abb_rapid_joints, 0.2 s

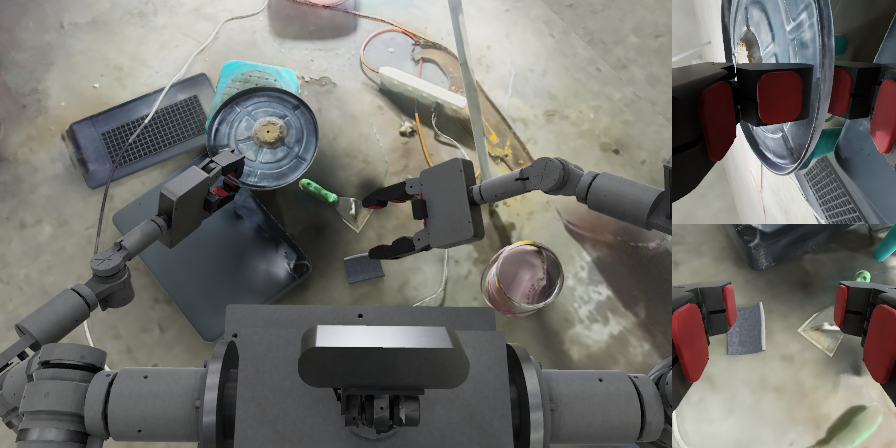R joints -16 70 -26 -64 142 34 -90, 407 -45 167, -1 66 -75, 99 11 8, 106. L joints -79 -49 128 -93 42 0 21, 583 284 153, 71 -49 -51, -39 33 -86, 0. Camera 3 46 1489, 30 0 -95, 1 -100 0
T_ROB_R: MoveAbsJ [-16.5,70.0,-25.7,-64.2,141.6,34.3,-90.0], vmax, fine, tool0;
T_ROB_R: g_MoveTo 106.0;
T_ROB_L: MoveAbsJ [-79.2,-49.5,127.8,-92.6,42.4,0.3,20.8], vmax, fine, tool0;
T_ROB_L: g_MoveTo 0.0;

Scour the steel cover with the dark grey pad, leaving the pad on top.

T_ROB_R: MoveAbsJ [-15.5,73.9,-27.7,-61.8,140.6,35.1,-86.9], vmax, fine, tool0;
